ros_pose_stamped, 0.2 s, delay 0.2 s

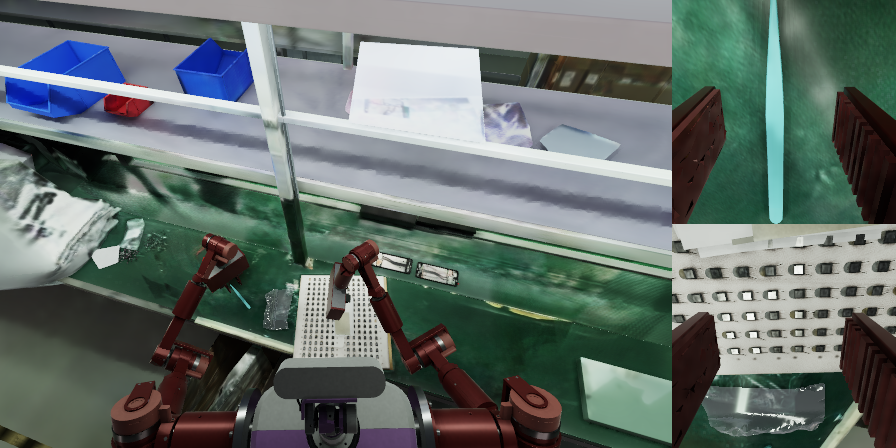R 423 23 122, 3 23 -97, -100 8 -1, 45. L 546 401 48, -1 0 -100, 68 -74 0, 40. Camera -78 -19 1217, 62 1 -79, -1 -100 -2
right_pose: {position: {x: 0.4232, y: 0.0232, z: 0.1221}, orientation: {x: -0.674, y: 0.730, z: 0.076, w: 0.088}}
right_gripper: {position: 0.0448}
left_pose: {position: {x: 0.5458, y: 0.4005, z: 0.0482}, orientation: {x: -0.932, y: -0.363, z: 0.002, w: 0.001}}
left_gripper: {position: 0.0404}

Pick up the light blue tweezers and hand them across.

right_pose: {position: {x: 0.4213, y: 0.0238, z: 0.1200}, orientation: {x: -0.673, y: 0.730, z: 0.076, w: 0.087}}
right_gripper: {position: 0.0437}
left_pose: {position: {x: 0.5402, y: 0.3966, z: 0.0178}, orientation: {x: -0.932, y: -0.363, z: 0.003, w: 0.002}}
left_gripper: {position: 0.0379}
